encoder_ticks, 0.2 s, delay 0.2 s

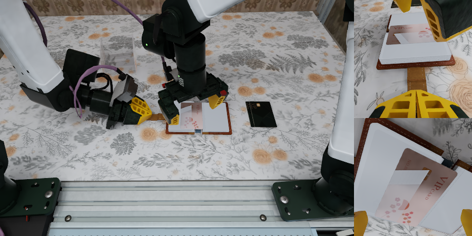R joints 47 109 71 -57 2 25, 200 -63 36, -4 -8 -100, 44 -90 5, 92. L joints -28 114 25 43 59 45, 216 53 13, -3 -93 -37, -100 5 -4, 0. Camera -161 -33 457, 63 2 -77, 0 -100 -2
2581,3288,2853,1405,2066,2333,92,1733,3343,2329,2542,2720,2555,0

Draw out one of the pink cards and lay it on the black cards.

2585,3276,2844,1417,2107,1694,93,1734,3340,2320,2505,2704,2555,0
